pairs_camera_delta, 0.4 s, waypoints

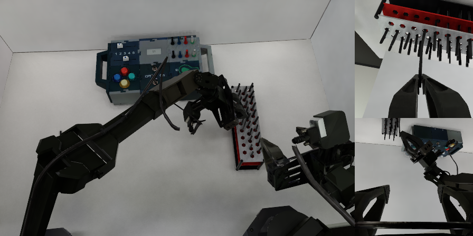R 200 39 582, -28 -44 85, -95 27 -18, 71. L 177 -11 824, 70 38 61, -9 -80 60, 3. Camera 931, -2 -43 -90

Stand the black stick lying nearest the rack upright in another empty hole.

R: position x=+0 y=+0 z=+0 rotation rx=+0.0 ry=-0.1 rz=+0.0 | L: position x=+1 y=+10 z=+22 rotation rx=+0.1 ry=+0.0 rz=-0.1 grip=-3
